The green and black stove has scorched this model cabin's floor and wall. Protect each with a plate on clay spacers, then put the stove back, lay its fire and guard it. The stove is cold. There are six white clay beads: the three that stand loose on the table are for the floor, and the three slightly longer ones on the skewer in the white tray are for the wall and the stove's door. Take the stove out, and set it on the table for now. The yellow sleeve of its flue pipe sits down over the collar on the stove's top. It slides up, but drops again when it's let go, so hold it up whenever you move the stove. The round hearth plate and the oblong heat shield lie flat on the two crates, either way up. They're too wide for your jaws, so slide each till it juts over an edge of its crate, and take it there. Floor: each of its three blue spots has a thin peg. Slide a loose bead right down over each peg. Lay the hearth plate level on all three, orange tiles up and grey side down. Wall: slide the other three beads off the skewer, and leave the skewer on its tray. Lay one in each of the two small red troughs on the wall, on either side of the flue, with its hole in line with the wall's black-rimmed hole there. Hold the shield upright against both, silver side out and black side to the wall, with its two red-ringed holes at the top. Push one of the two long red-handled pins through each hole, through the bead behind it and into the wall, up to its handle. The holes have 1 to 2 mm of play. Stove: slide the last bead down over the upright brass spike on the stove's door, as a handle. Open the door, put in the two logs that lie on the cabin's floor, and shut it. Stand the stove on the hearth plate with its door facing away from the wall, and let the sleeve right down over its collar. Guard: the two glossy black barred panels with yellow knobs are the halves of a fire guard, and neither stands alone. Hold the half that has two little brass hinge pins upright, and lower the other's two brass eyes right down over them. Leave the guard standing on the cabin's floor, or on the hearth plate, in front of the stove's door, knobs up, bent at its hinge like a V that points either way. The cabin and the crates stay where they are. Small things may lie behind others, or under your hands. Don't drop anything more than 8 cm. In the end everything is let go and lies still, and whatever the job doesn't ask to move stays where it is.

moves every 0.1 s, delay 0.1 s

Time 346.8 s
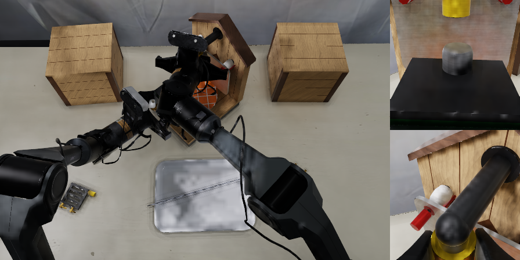C563 R502658381521545587597501476028 L486683365573518566567501426064

L515487516502500495490
L513487514502500495490
L513486514502500495490
L513486514503500495490
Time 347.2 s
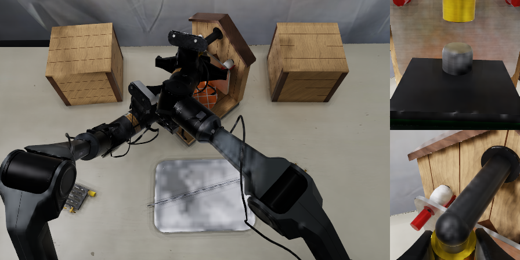C563 R502658381521545587597501476028 L490683369572518566568501426064

L512486512503500496490
L511485510503501496490
L510485510503501496490
L511485511503501495490
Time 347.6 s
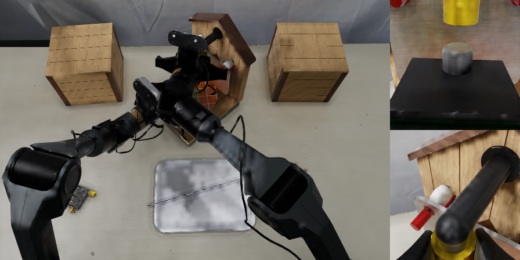C563 R502658381521545587597501476028 L492683372572519567568501427064

L512485510503501495490
L511486508503501495490
L508485507503501495490
L506485506503500495490
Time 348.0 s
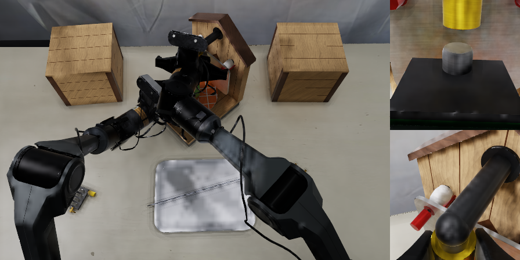C563 R502658381521545587597501476028 L493683373572518567568501426064

L505485505503500495490
L505485504503501495490
L505485504503501496490
L505485504503501496490
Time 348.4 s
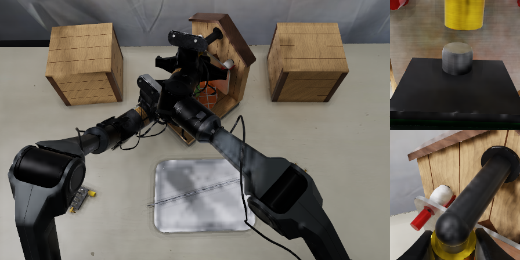C563 R502658381521545587597501476028 L493683374572518567568500427064

L505485504503501496490
L505484504504501496490
L505484504504501495490
L505486503503501496490
